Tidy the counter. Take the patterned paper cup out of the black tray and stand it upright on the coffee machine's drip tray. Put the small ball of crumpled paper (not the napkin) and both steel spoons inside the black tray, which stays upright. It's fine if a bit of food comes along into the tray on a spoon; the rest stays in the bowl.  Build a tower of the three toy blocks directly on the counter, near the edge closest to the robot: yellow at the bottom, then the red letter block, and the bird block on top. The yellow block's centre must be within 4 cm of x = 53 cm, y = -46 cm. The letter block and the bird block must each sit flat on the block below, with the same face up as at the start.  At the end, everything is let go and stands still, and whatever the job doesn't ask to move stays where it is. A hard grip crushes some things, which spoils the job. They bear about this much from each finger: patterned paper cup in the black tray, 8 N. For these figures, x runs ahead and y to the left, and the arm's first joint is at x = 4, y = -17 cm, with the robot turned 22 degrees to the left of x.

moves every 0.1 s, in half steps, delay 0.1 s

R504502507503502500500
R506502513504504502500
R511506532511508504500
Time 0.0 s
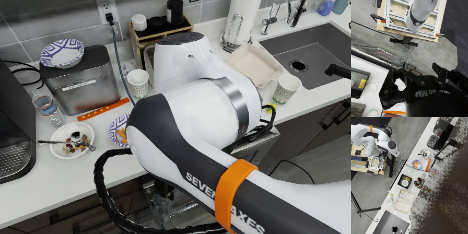C554 R504635296503596473437481425088e570550219

R518508550518512506500
R530512571528518508500
R537514583532522510500
R543514587536524512500
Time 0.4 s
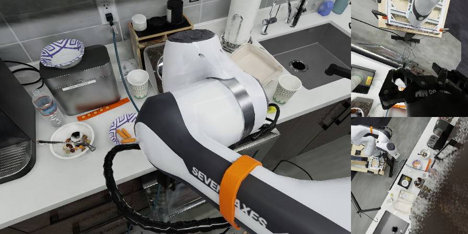C554 R505636304499598480433484427088e570551218

R544514588539526512500
R543514587539526512500
R543512587540528514500
R543512587539528512500
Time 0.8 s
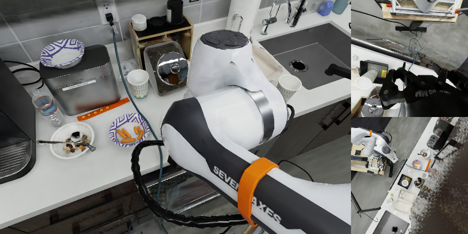C554 R510638318491600497425492434088e570552214

R543512587539528512500
R541514585540526511500
R541516585539526512500
R542522582539526512500
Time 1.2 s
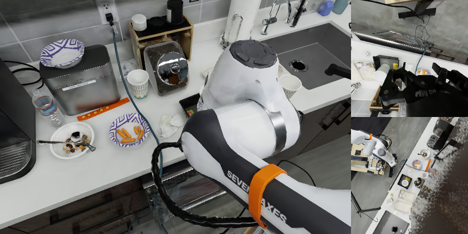C554 R516640332486597517418498443088e569552212

R542526582537526511500
R540534583537526511500
R539540585536526509500
R539546585535526510500
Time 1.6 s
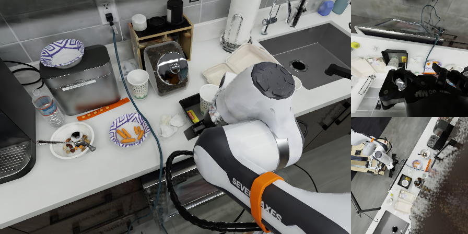C554 R521644344483591538411502454088e567551213

R538548588535526510500
R538550588535526510500
R540550589533526509500
R540552589533526509500
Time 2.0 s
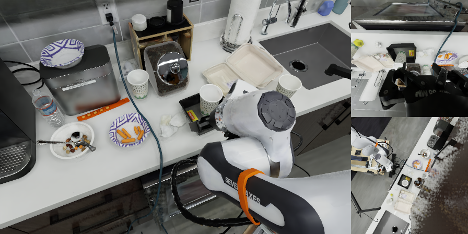C554 R526649357483581556406503466088e561547223

R537552589532526510500
R527542568522520508500
R525538562519516508500
R520528562518514506500
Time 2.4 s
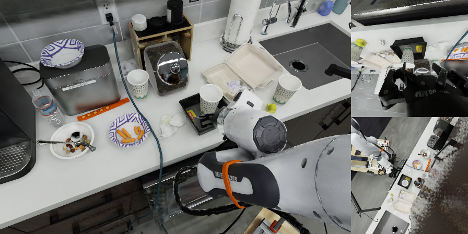C554 R531656367486571569403503478088e553545242

R517520561521514506500
R512518555518512506500
R509518549515510506500
R507514543512508505500
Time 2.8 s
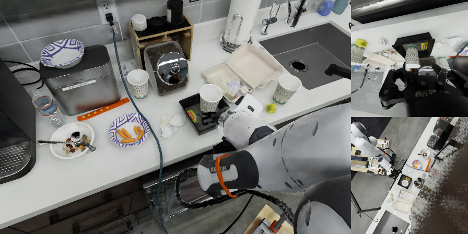C554 R534659373489565576401502484088e548546255

R504508533510506502500
R501504530510504502500
R502502527508504504500
R504502527508506504500
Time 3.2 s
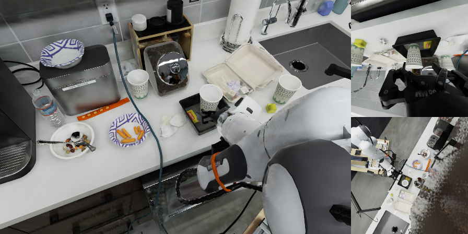C554 R535661376491561578401501487088e545548263

R506504529508506504500
R506504526510506502500
R505502522507504502500
R503500516506504501500
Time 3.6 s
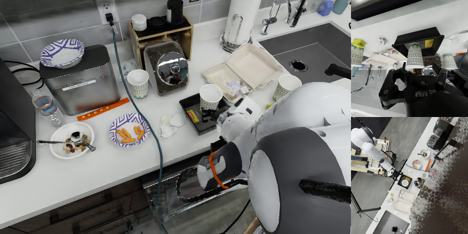C554 R536662379491559580401500489088e543549267

R503496513
R503492510
R502492509
R501494507
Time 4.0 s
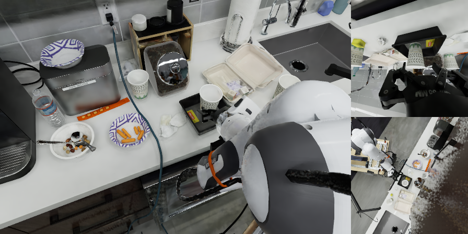C554 R536662380492558581401500490088e542550269

R501498504
hold
hold
hold
